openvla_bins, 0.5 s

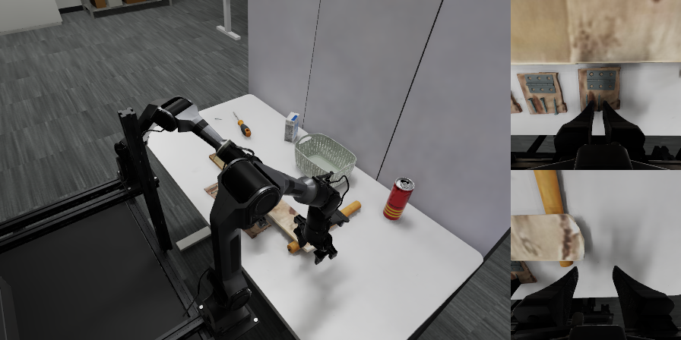R 152 222 902, -2 74 67, 57 56 -61, 56. L -19 163 1033, -2 74 67, 57 56 -60, 13. Camera 840, 1 -74 -67

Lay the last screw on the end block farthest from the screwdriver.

128 128 128 128 128 128 142 129 113 114 128 130 125 31
